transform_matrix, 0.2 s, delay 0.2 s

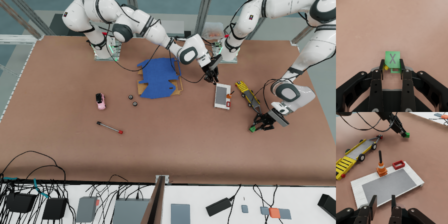R 331 369 114, 49 60 -63, 78 -63 0, 28. L 643 638 32, 45 -53 -72, -71 -70 8, 32. Camera 839 28 932, -32 0 -95, -2 100 1
right matrix: 0.398 0.776 0.490 0.331 0.490 -0.631 0.602 0.369 0.776 0.000 -0.631 0.114; gripper: 0.028
left matrix: 0.546 -0.708 0.448 0.643 -0.472 -0.702 -0.533 0.638 0.692 0.079 -0.718 0.032; gripper: 0.032

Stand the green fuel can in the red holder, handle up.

right matrix: 0.398 0.776 0.490 0.330 0.490 -0.631 0.602 0.369 0.776 0.000 -0.631 0.114
left matrix: 0.803 -0.467 0.369 0.611 -0.242 -0.823 -0.515 0.610 0.544 0.324 -0.774 0.051; gripper: 0.000
